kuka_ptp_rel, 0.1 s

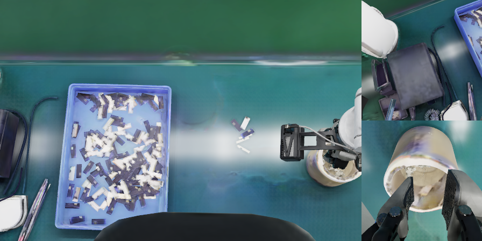R joints 20 -20 -25 -114 -15 -39 74, 346 -311 128, 0 0 -100, 100 -8 0, 30. L joints 105 -52 -145 -120 11 -31 -77, 354 449 293, 76 -31 -57, -37 -93 2, 120. Camera 181 0 984, 26 0 -97, 0 -100 0

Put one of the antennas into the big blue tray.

R: PTP_REL {A1 -1.52, A2 -4.89, A3 0.46, A4 2.54, A5 -1.80, A6 -2.03, A7 -2.21}
R: GRIP(29.9)
